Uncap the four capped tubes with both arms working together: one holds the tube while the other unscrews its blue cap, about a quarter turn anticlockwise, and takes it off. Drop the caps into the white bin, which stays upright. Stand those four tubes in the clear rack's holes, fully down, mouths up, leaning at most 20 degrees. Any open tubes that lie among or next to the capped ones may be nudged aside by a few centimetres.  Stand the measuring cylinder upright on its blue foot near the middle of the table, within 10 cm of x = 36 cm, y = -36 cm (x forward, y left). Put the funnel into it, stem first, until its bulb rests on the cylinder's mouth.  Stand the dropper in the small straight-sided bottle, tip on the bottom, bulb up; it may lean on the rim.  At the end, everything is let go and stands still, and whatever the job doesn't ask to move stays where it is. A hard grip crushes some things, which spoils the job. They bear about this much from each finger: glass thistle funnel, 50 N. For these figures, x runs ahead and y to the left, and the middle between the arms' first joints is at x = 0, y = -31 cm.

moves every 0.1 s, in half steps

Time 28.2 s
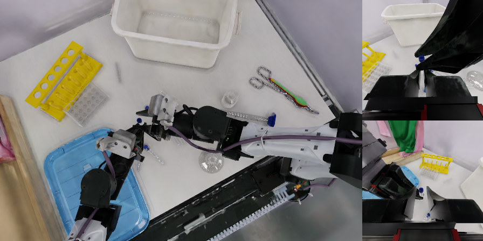C577 R469648284402504520520501598029 L474658284535511593594500465010

R501490498
R501490498
R501490498
R503494499
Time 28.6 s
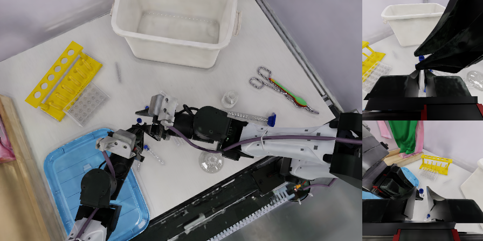C577 R469646284402502520520501598029 L474658284535511593594500465010

hold
hold
R503504499
R503508499
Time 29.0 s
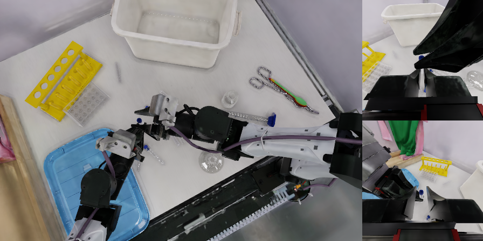C577 R469645284402500520520501598029 L474658284535511593594500465010

R504508500
R503508499
R503510499
R503508499499500497470
R503508499499500497470
R503506499499500497481
